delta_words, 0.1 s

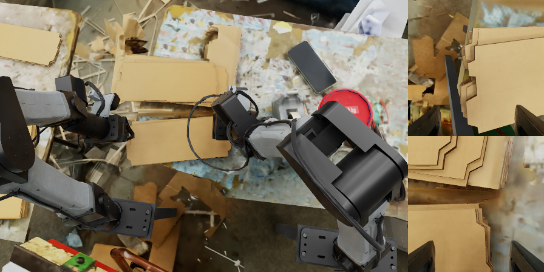R 6 802 232, -25 88 40, 97 26 5, 60. L -289 794 198, 26 96 2, 96 -26 4, 61. Camera 868, -7 97 24, 100 7 0

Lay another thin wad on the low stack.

R left 11 up 44 away 36 cw 2 tipright 1 close 1 L left 17 up 36 away 55 tipnear 1 cw 2 tipleft 1 close 1
